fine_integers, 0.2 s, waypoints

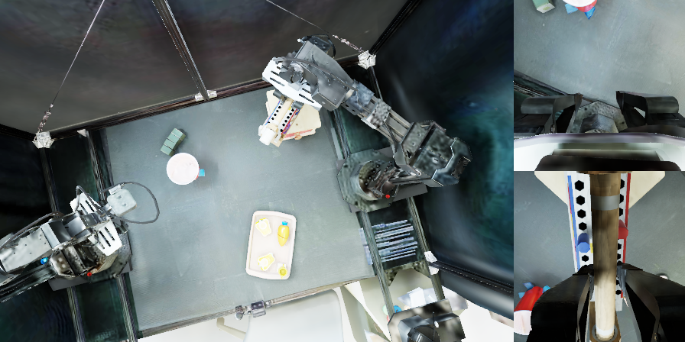R 254 -225 297, -1 -1 -100, -72 -69 2, 15. L 74 279 253, 4 -9 -99, -92 -39 0, 39. Camera 41 -83 1002, 9 -3 -100, -25 -97 0
25387,-22462,29746,28743,-12214,-108,1536,7430,27917,25305,25716,-17027,1358,3941

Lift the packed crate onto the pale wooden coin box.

27468,-25719,29568,28816,-12424,20,0,7485,27913,25234,25687,-17171,1346,3968
